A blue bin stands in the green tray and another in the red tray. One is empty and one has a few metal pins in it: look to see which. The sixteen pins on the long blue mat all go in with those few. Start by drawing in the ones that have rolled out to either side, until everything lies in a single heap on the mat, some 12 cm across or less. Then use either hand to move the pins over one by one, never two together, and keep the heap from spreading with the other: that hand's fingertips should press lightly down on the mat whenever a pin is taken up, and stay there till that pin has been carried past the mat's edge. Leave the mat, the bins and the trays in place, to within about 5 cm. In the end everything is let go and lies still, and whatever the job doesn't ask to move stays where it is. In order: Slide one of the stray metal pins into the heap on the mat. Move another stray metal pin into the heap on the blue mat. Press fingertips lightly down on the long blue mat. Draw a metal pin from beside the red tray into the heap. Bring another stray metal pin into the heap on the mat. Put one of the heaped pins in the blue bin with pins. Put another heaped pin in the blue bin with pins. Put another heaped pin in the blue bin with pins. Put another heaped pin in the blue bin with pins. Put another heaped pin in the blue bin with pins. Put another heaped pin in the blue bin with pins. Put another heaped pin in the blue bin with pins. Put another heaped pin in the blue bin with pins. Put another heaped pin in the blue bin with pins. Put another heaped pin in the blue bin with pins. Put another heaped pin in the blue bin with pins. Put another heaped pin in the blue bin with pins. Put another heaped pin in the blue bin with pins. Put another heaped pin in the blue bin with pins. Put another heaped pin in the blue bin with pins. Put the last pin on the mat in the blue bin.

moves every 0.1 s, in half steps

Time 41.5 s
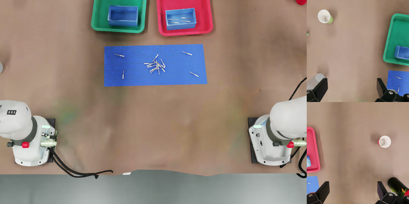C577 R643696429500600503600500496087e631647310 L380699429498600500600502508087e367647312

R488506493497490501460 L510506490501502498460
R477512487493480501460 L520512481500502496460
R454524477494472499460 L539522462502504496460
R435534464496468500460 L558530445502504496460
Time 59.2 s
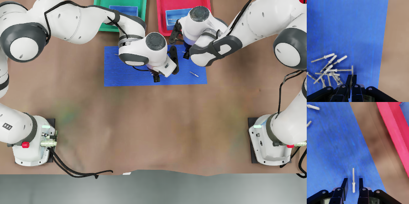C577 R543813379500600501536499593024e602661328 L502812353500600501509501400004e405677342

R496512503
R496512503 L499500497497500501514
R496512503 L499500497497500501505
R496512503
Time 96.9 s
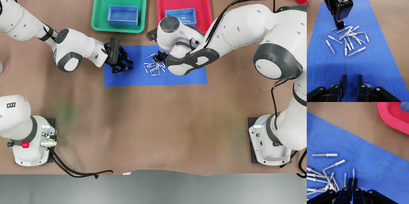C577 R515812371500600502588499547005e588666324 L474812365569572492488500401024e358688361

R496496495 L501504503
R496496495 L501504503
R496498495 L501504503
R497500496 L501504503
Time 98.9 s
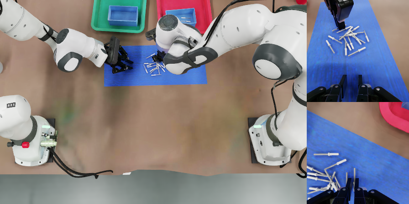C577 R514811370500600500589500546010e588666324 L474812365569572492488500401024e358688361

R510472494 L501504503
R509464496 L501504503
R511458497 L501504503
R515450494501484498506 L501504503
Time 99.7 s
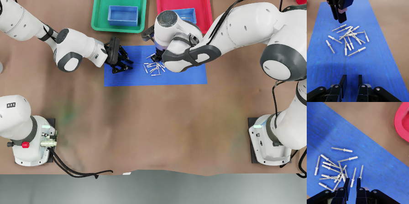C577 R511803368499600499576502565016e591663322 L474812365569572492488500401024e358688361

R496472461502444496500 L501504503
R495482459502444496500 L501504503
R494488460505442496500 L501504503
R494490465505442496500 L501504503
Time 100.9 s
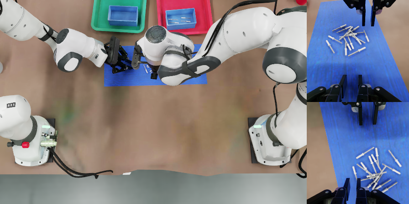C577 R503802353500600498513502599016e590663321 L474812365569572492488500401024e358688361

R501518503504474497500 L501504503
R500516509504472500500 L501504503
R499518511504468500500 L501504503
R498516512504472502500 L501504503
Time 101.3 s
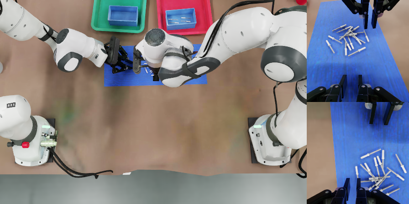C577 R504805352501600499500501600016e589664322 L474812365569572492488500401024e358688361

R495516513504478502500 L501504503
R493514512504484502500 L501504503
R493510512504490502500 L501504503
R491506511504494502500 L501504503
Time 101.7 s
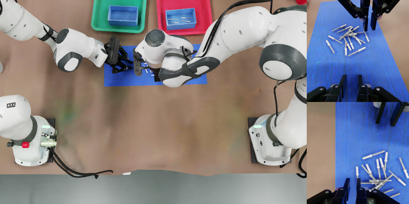C577 R504807352501600498492502600016e589665323 L474812365569572492488500401024e358688361

R491502511505496503500 L501504503
R492500514505496503500 L501504503
R493500512 L501504503
R493500512 L501504503
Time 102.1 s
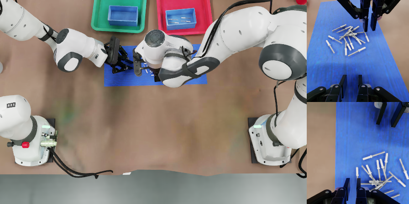C577 R504807352501600499491501600016e589665323 L474812365569572492488500401024e358688361

R493500512 L501504503
R493500512 L501504503
R493500512 L501504503
R493500512 L501504503
R495502509 L501504503
R496502507 L501504503
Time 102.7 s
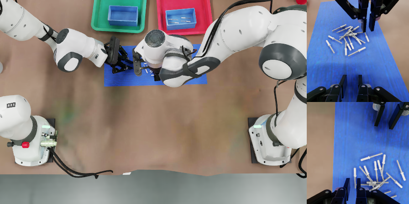C577 R503807353500600500489500599016e589665324 L474812365569572492488500401024e358688361

L501504503
L501504503
L501504503
L501504503
L501504503
L501504503
R498508499 L501504503
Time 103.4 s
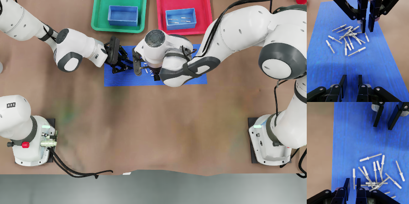C577 R503807353500600501490499599016e589666324 L474812365569572492488500401024e358688361

R496516498 L501504503
R495520497 L501504503
R495520497 L501504503
R496518500 L501504503
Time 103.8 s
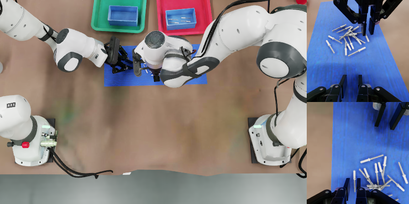C577 R502809353500600500490500600016e588667325 L474812365569572492488500401024e358688361

R497514501 L501504503
R499512502 L501504503
R499510502 L501504503
R500510504 L501504503
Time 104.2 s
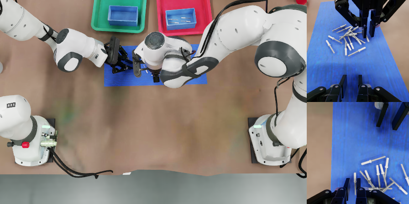C577 R502811353500600500490500600016e588668326 L474812365569572492488500401024e358688361

R500510504 L501504503
R500508504 L501504503
R502506505 L501504503
R502504505 L501504503
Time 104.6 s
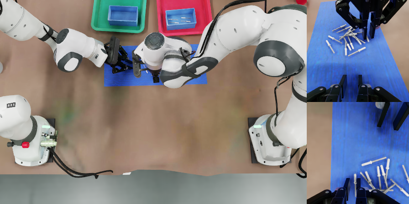C577 R502812352500600499490501600016e587669327 L474812365569572492488500401024e358688361

R502502505 L501504503
R503502504 L501504503
L501504503
L501504503
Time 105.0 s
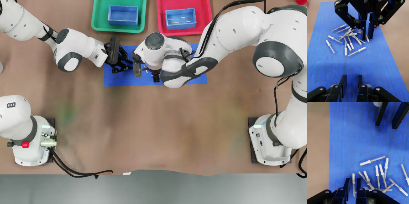C577 R502812353500600500490500600016e587669326 L474812365569572492488500401024e358688361

L501504503
L501504503
L501504503
L501504503
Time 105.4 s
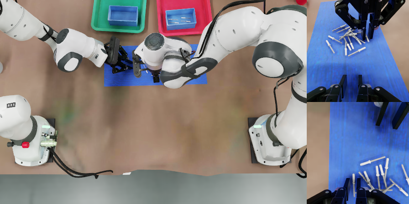C577 R502813353500600500490500600016e587669326 L474812365569572492488500401024e358688361

L501504503
L501504503
L501504503
R500498500 L501504503
R500500500 L501504503
R500500500500500500484 L501504503
R500500500500500500484 L501504503
R501500498500500500487 L501504503
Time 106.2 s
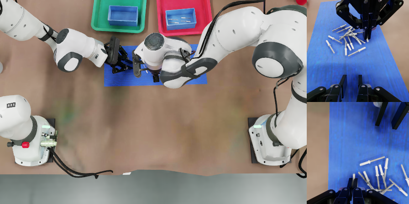C577 R502812353500600501490499600005e586669326 L474812365569572492488500401024e358688361

R501500498500500500495 L501504503
R501500498500500500495 L501504503
R501500498500500500495 L501504503
L501504503
L501504503
L501504503
L501504503
R505486496 L501504503
R510472494 L501504503
R510446494 L501504503
R511424492498502499495 L501504503
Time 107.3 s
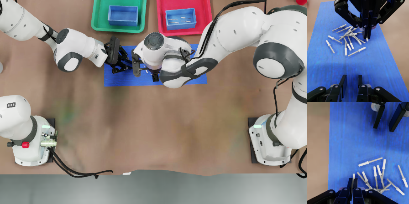C577 R501810354499600502490498600005e587668325 L474812365569572492488500401024e358688361

R525400509496510498495 L501504503
R542384528495516497495 L501504503
R558406553495518497495 L501504503
R568436567495516497495 L501504503
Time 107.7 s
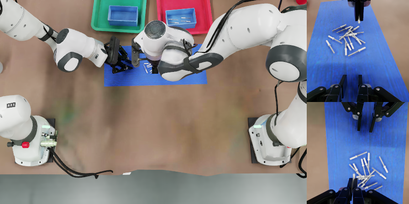C577 R503796360499600503499497600005e593662322 L474812365569572492488500401024e358688361

R571466569495512497495 L501504503
R567486569492512498495 L501504503
R564492570492512498495 L501504503
R562490571492512498495 L501504503
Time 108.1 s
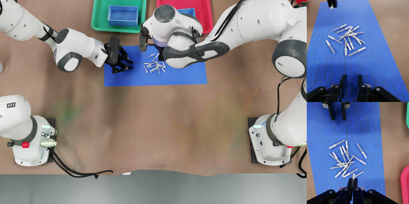C577 R511794373499600503508497600005e597660323 L474812365569572492488500401024e358688361

R557486575492510498495 L501504503
R551482576494510499495 L501504503
R549482577494510499495 L501504503
R546484578492510498495 L501504503
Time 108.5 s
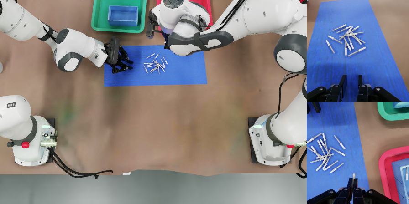C577 R519792385500600504516496599005e600660325 L474812365569572492488500401024e358688361

R546488578491512500495 L501504503
R543490579491512500495 L501504503
R542496581490512501495 L501504503
R542500581490510501495 L501504503
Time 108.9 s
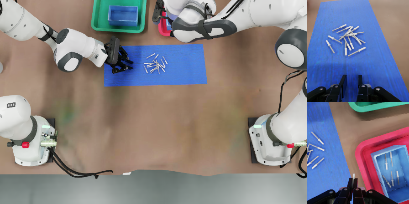C577 R526789398501600505525495597005e602661328 L474812365569572492488500401024e358688361

R540502581490510501495 L501504503
R540506581490510501495 L501504503
R537508582490510501495 L501504503
R537510582489510503495 L501504503
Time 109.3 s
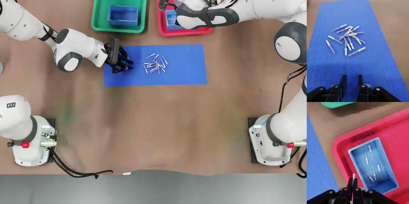C577 R533789411501600505532495595005e604664332 L474812365569572492488500401024e358688361

R531532576489512503495 L501504503
R528550568489512503495 L501504503
R522562556489510503495 L501504503
R512552536489508503495 L501504503
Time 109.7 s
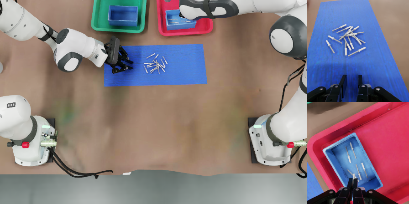C577 R539794421502600504539496592005e604669338 L474812365569572492488500401024e358688361

R500550521491506504495 L501504503
R494546511493504505495 L501504503
R491544504494504503495 L501504503
R491542504494504503495 L501504503
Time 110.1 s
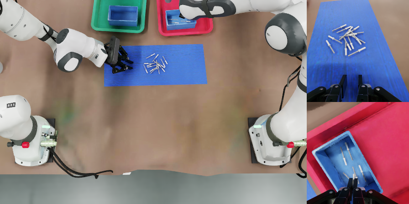C577 R539800422502600502540497592005e603672341 L474812365569572492488500401024e358688361

R493538505495504504495 L501504503
R494534506495504504495 L501504503
R494526506 L501504503
R494524506 L501504503
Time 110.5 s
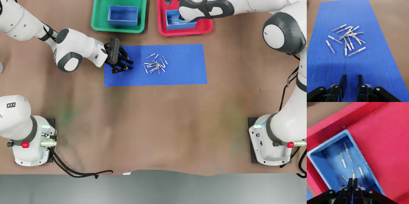C577 R539803422501600501541498591005e602674343 L474812365569572492488500401024e358688361

R493522505 L501504503
R494526503 L501504503
R494524503 L501504503
R495520504 L501504503
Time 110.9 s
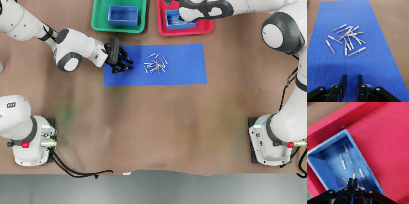C577 R539805422501600501541499591005e602676344 L474812365569572492488500401024e358688361

R495514504 L501504503
R495510504 L501504503
R495508504 L501504503
R495508504 L501504503
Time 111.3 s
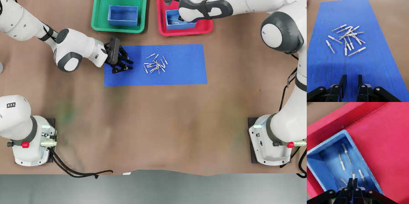C577 R539806423501600501542499591005e602676344 L474812365569572492488500401024e358688361

R496506503 L501504503
R497504501 L501504503
L501504503
L501504503
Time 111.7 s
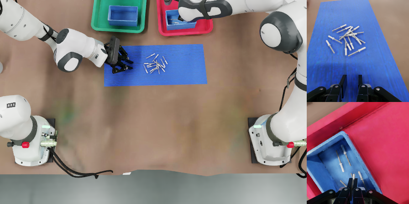C577 R538807423500600500542500591005e602677345 L474812365569572492488500401024e358688361

L501504503
L501504503
L501504503
L501504503
